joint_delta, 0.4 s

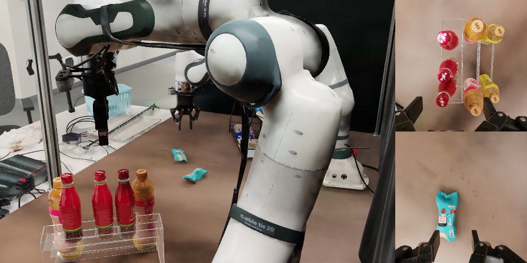R joints 7 24 -4 -104 0 129 53, 647 -479 154, 1 -1 -100, -77 -64 0, 48. L joints -6 -12 -15 -112 -2 100 -57, 461 343 414, 0 0 -100, 60 -80 0, 87. Camera -147 1107 777, 39 -85 -34, -91 -42 0

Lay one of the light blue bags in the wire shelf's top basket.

R514603505554512540532501 L500500500500500500500499
